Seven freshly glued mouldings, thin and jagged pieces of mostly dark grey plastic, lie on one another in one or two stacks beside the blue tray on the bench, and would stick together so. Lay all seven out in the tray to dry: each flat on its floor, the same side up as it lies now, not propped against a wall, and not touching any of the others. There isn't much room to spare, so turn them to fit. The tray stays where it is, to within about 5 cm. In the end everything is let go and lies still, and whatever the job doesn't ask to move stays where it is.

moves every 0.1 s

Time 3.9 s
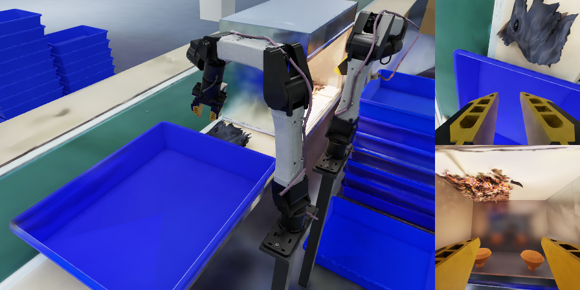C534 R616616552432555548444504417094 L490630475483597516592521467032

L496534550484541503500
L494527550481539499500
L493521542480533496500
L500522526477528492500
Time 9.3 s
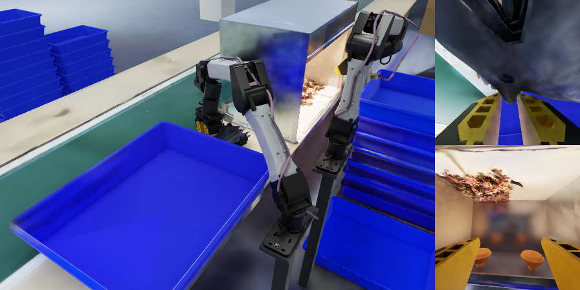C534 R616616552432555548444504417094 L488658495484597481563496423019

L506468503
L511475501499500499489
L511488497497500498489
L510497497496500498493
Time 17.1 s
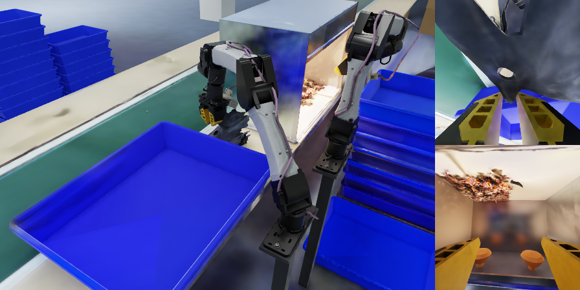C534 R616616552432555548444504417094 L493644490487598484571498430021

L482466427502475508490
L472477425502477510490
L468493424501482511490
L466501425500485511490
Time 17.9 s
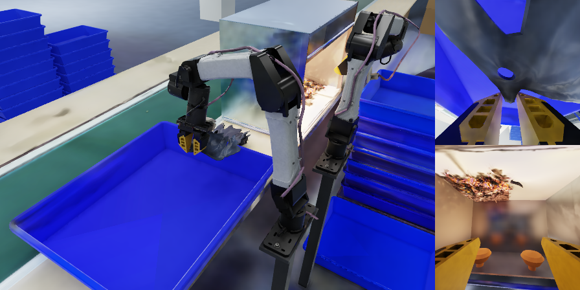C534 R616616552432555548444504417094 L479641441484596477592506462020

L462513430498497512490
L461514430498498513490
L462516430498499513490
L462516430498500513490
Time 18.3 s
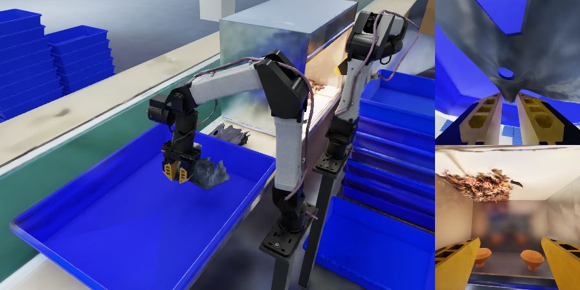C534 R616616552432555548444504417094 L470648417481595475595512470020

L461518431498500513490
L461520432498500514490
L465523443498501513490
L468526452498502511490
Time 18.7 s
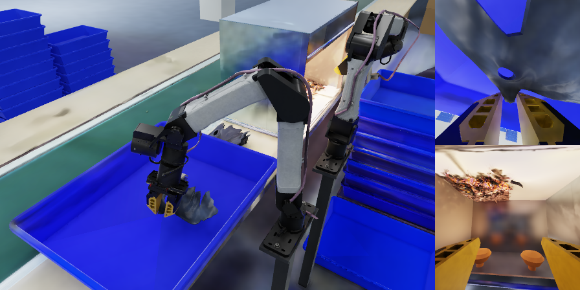C534 R616616552432555548444504417094 L462655394475593472595519477020

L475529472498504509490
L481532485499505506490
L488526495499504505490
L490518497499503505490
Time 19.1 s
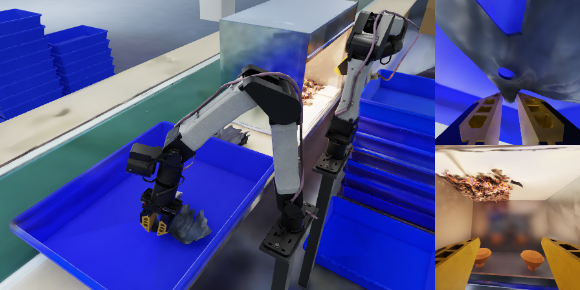C534 R616616552432555548444504417094 L458664389471592473594522474020

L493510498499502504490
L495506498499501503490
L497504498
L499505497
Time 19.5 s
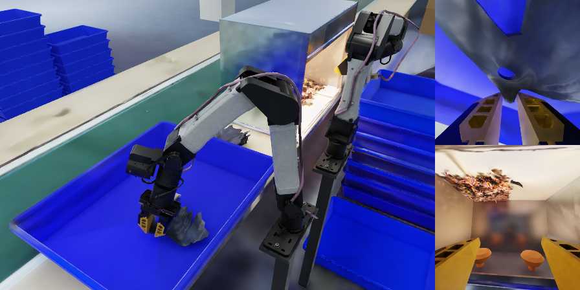C534 R616616552432555548444504417094 L457665389469591473593524474020

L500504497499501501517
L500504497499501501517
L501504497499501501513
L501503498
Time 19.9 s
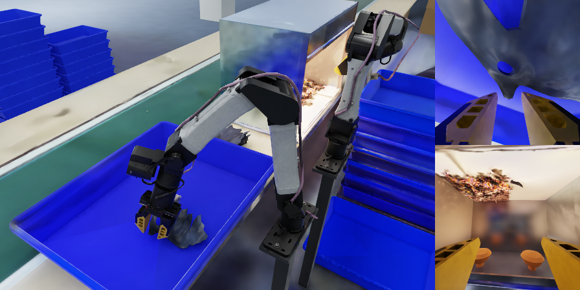C534 R616616552432555548444504417094 L457666389468591473593525472036

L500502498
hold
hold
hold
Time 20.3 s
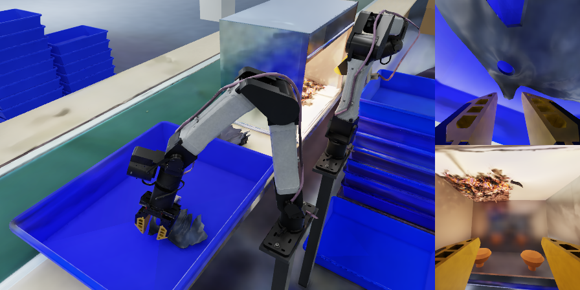C534 R616616552432555548444504417094 L456666389467590473593526472036

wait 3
L503494499
L504488499
L509477505501500499496
L512465511501500499500
L516457531502501498500
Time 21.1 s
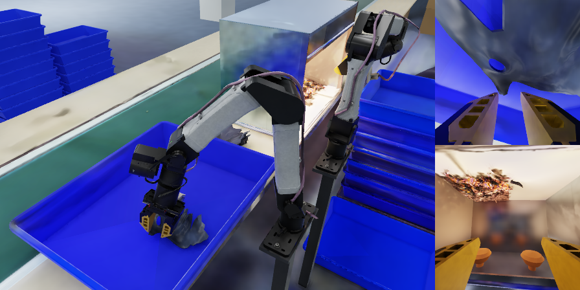C534 R616616552432555548444504417094 L460662390470591473593522472033

L519456550503502496500
L525462567504502493500
L532468571504500491500
L536471570504498489500
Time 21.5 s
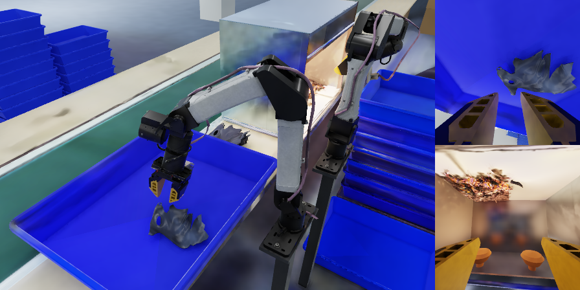C534 R616616552432555548444504417094 L465652412473594479592519464033

L537472570505497489500
L537475569505496488500
L539481570505497486500
L540483571506497485500
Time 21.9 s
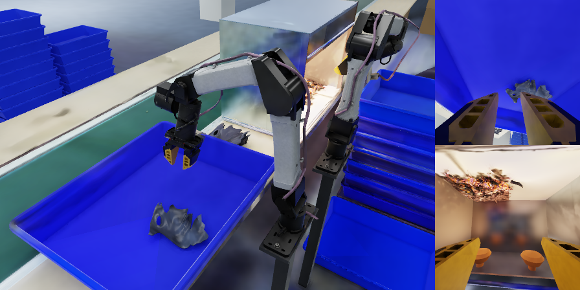C534 R616616552432555548444504417094 L472645437479597484591513461033

L540483571507497485500
L540483572508498485500
L540484572508498484500
L541487573508499484500
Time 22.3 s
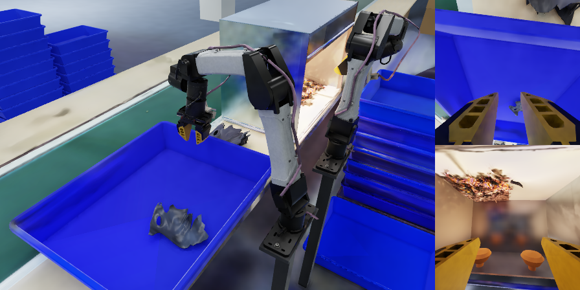C534 R616616552432555548444504417094 L481641463490599493591506458033

L541488573509500484500
L542491573510501484500
L542492573510501484500
L542496574511502484500
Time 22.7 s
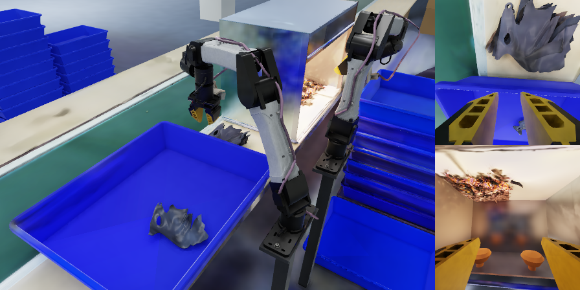C534 R616616552432555548444504417094 L490639488501600504589501454033

L542499574511502484500
L539504564510502485500
L536508555509502486500
L528510533506500488500
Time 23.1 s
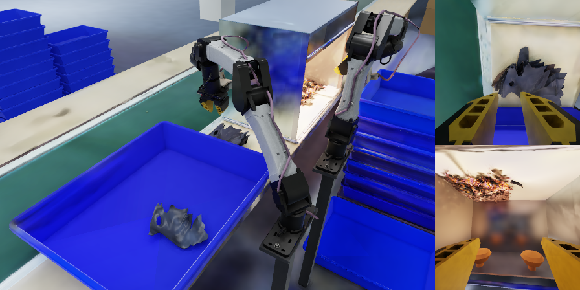C534 R616616552432555548444504417094 L499643509511598515586498450033

L520510519504499491500
L514504509502499494500
L510500506502499496500
L509497505502499496500
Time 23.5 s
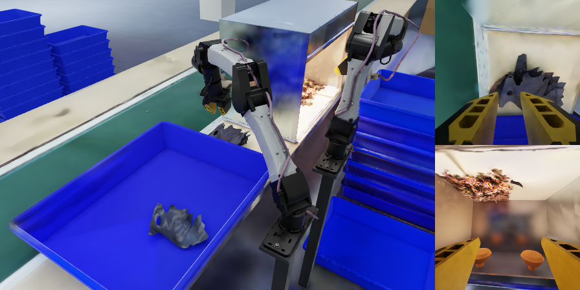C534 R616616552432555548444504417094 L501645512515598515586494450033

L509497505502499496500
L509497504501499497500
L509497504501500497500
L507497503
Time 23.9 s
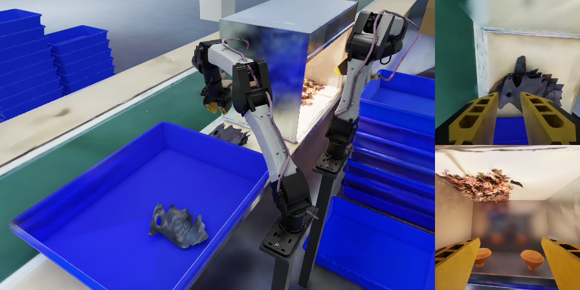C534 R616616552432555548444504417094 L502645512517597516587494450033

L506498503
L503498502
hold
hold
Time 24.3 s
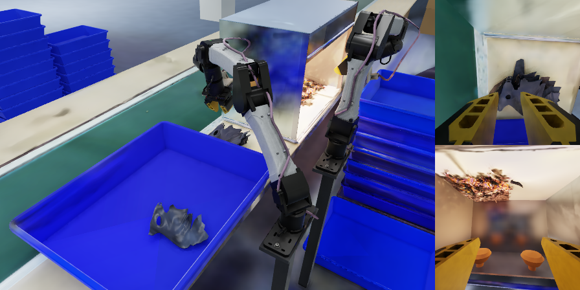C534 R616616552432555548444504417094 L503644513518597518586493450033

hold
hold
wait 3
L498505500500500498500
L497510500499500496500
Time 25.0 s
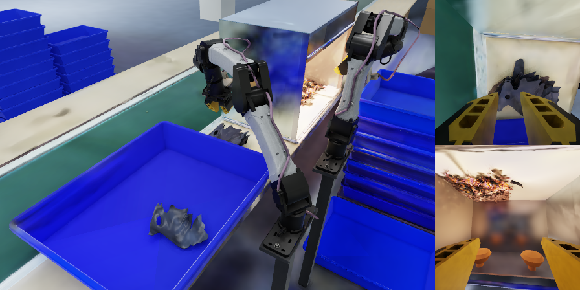C534 R616616552432555548444504417094 L503645513519597517586492450033

L496522501498500492500
L496532501497501490500
L497534497498501492500
L499531495499501494500
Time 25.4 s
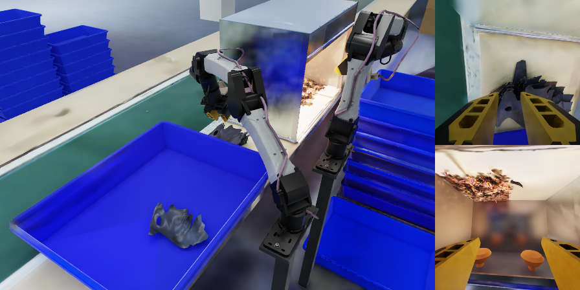C534 R616616552432555548444504417094 L503656513527595512585482451033

L500520496
L498506502505501500500
L496495504506501502500
L496491501504501502500
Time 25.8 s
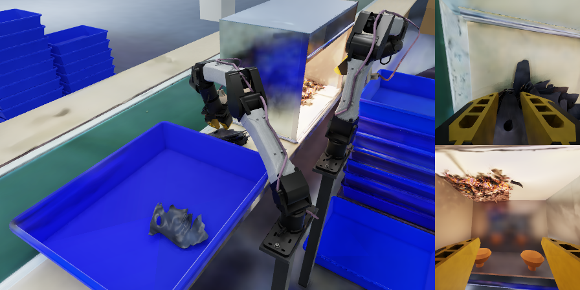C534 R616616552432555548444504417094 L504662513530595512585479451033

L496489499503501502500
L497489498503501502500
L497489498503501502500
L497489498503501502500
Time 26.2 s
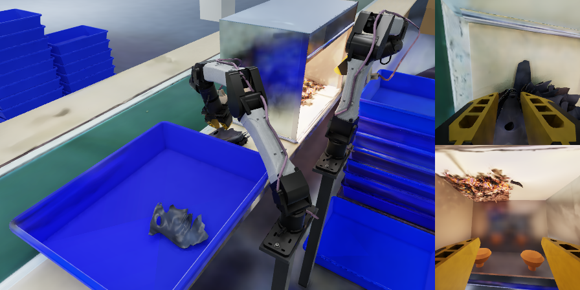C534 R616616552432555548444504417094 L504662513530595513585480451033

L497489498
L496491499
L497495499
L498498499
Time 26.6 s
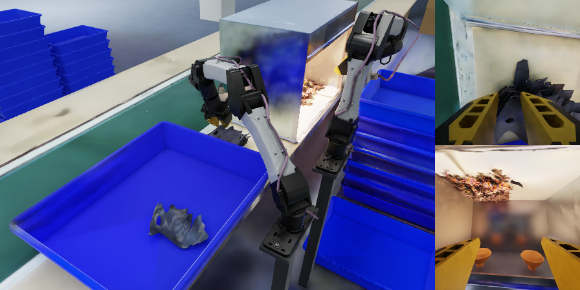C534 R616616552432555548444504417094 L504659513529595515585482450033

hold
hold
hold
L500500499
L502500498
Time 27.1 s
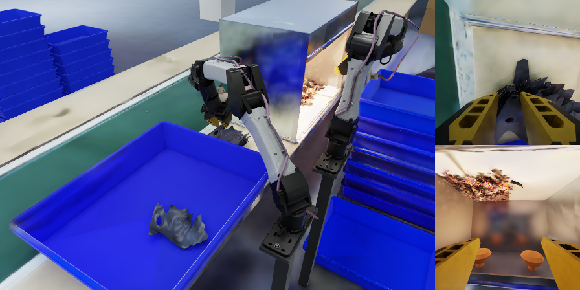C534 R616616552432555548444504417094 L504660513529595514585482450033

L501500497
L500500497
L500500499
hold
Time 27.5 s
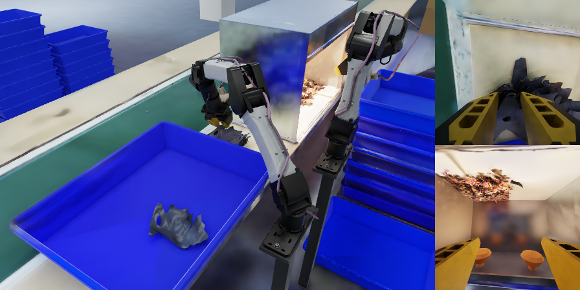C534 R616616552432555548444504417094 L504659512529595515585482450033

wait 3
L499500499
L499499499
hold
hold
L499499499499500500492
L499499499499500500492
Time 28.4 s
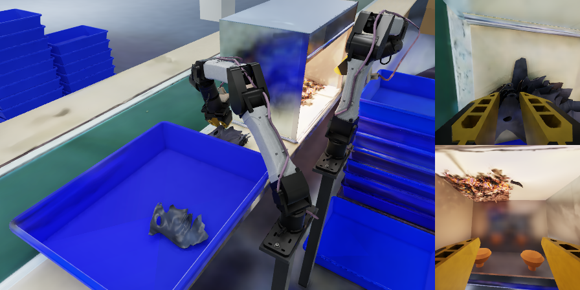C534 R616616552432555548444504417094 L504659512529595515585482450028

L499499499499500500484
L499499500500500500484
L500500500500500500484
L500501500500500500492
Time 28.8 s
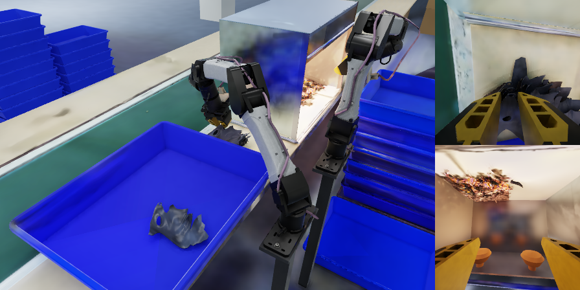C534 R616616552432555548444504417094 L504659511529595515585482450025

L500501500500500500492
L500501500500500500492
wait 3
L500497500
L500493500
L502482501
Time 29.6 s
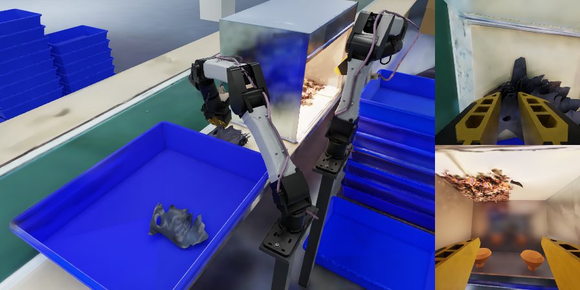C534 R616616552432555548444504417094 L504658512528595515585482450025

L503473502
L507474502
L511483500497500499490
L511499496494500497490
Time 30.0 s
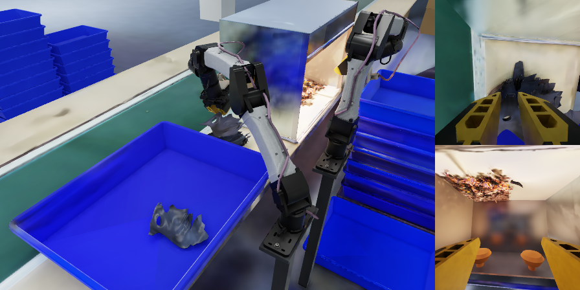C534 R616616552432555548444504417094 L503646513525595520585488449025

L511509496493500497490
L509515497493499497490
L508517497494499497490
L506516499495499497490
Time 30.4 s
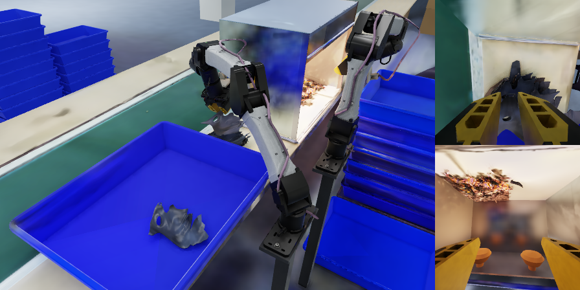C534 R616616552432555548444504417094 L504645513526595518585486449025

L506515500496499497490
L505514500496499498490
L504510500497499498490
L503505499
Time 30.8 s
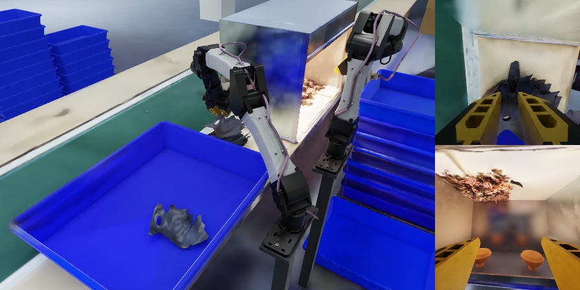C534 R616616552432555548444504417094 L505649513528595515585483450025

L501502499
hold
L499498500
L499498500
L499498501
L499498501
L499498501
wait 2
L500498501
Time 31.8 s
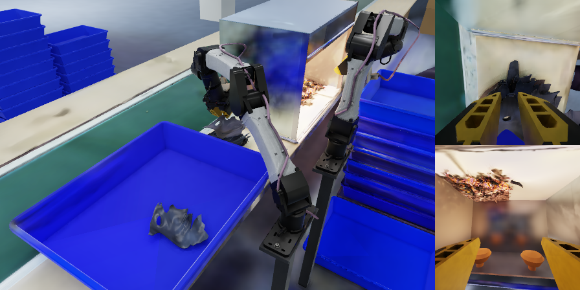C534 R616616552432555548444504417094 L506649512528595514585482451025

hold
hold
hold
L500493499500499500490
L501488498500497501490
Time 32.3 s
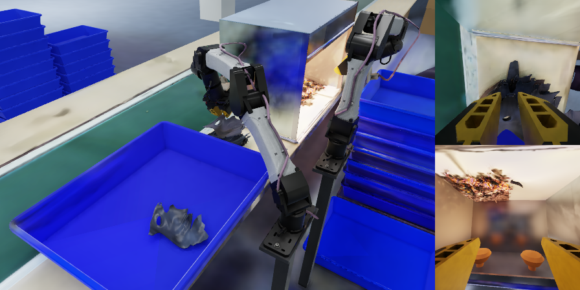C534 R616616552432555548444504417094 L506648513528595515585483451025

L503479491498488502490
L504474482496479504490
L499467466496472506490
L492459457499467510490
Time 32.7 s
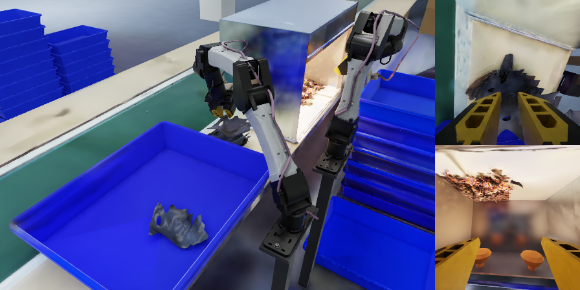C534 R616616552432555548444504417094 L508645505526596511592479468025

L478464445501469511490
L465474437502471510490
L454489431501476509490
L452498428500481508490
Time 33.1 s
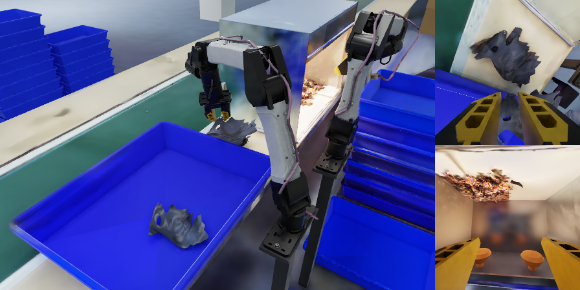C534 R616616552432555548444504417094 L500637482517597515598483497025

L455501429501488508490
L458502429501493509490
L459502429502497509490
L459504428502499509490
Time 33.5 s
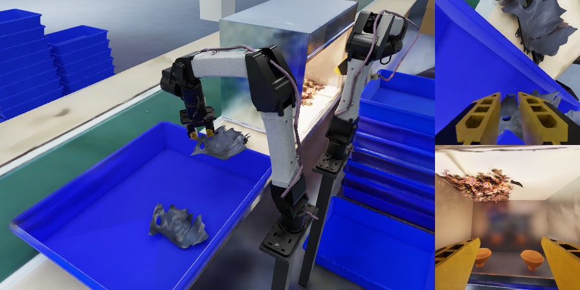C534 R616616552432555548444504417094 L486639458512598517598486512025

L460506428501501509490
L460508427501502509490
L461510428500504509490
L462510427500505510490
